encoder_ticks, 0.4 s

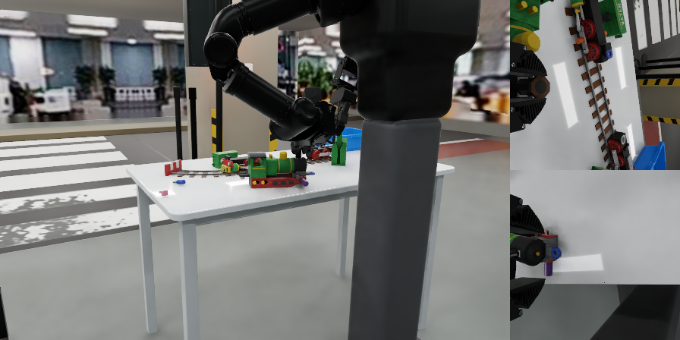R joints 90 -141 -74 -121 96 -52 -4, 288 -22 164, -13 41 -90, -98 9 18, 49. L joints 128 122 47 -126 44 -26 71, 283 119 128, 84 -27 -47, -31 -95 -1, 24. Camera -729 828 344, 86 -46 -23, -47 -88 0
3070,447,1210,669,3138,1454,2001,49,3502,3441,2580,609,2553,1752,2860,24

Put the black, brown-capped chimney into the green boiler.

3070,447,1210,669,3138,1454,2001,50,3500,3411,2585,616,2544,1756,2790,0
